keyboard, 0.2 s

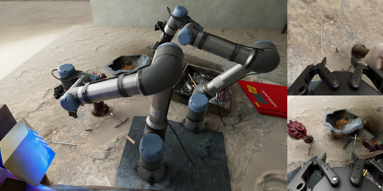R 94 483 1096, -35 88 31, 68 1 74, 88. L -389 690 726, -9 99 13, 14 -11 98, 87. Camera 892, -1 62 79, 100 1 0

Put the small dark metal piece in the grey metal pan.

L> a2 f51 w10 k3 q7 l3
